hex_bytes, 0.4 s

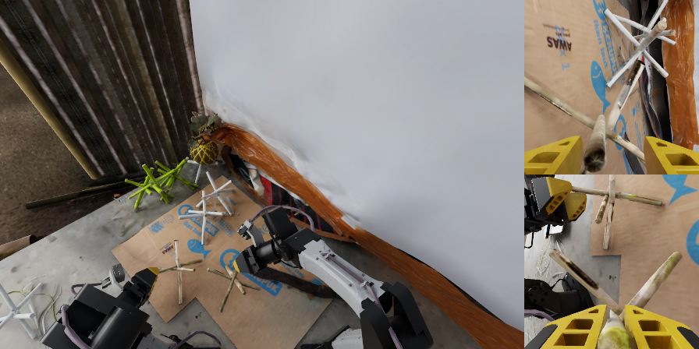R -48 728 274, -79 60 -9, 46 69 56, 10. L -306 795 263, 43 31 85, 36 -92 16, 39. Camera 887, 2 77 64, 100 -3 0

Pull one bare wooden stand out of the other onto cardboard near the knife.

71C8BE83F82B7EC7E9FFF85E8E55A37FF80F804936
